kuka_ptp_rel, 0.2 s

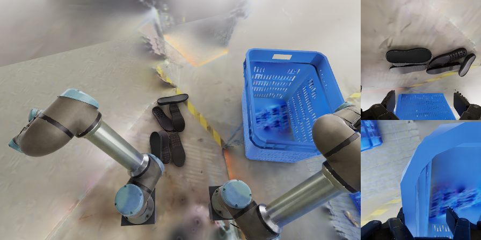R joints -152 -133 -74 -48 107 -50, 328 -951 469, 37 -7 -93, 16 99 -1, 63. L joints -29 -124 -96 -89 62 159, 460 500 418, 15 -71 -69, 99 9 12, 87. Camera -154 12 1458, 52 -2 -85, -5 -100 -1

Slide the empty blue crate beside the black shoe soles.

R: PTP_REL {A1 0.39, A2 2.38, A3 -4.46, A4 2.68, A5 -0.19, A6 1.66}
R: GRIP(61.9)
L: GRIP(87.2)
